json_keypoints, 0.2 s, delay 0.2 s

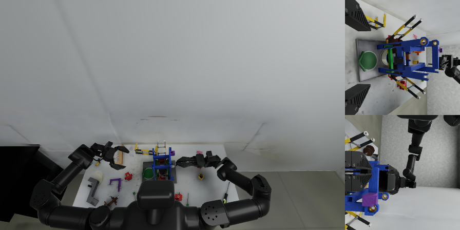R 337 -131 268, -5 100 -4, 100 6 3, 10. L 383 224 216, -3 -82 -57, -100 4 0, 107. Camera -91 -56 1232, 67 -3 -74, -2 -100 2
{"right": {"points": [343.6, -250.3, 273.3, 322.2, -131.4, 267.6, 351.9, -129.7, 268.5]}, "left": {"points": [387.2, 321.8, 285.1, 319.8, 226.2, 216.3, 446.5, 221.0, 216.2]}}

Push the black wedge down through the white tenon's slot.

{"right": {"points": [344.9, -233.3, 269.6, 328.1, -114.1, 268.0, 348.1, -112.9, 268.1]}, "left": {"points": [387.4, 321.7, 285.4, 320.3, 226.2, 216.6, 446.2, 220.9, 216.3]}}
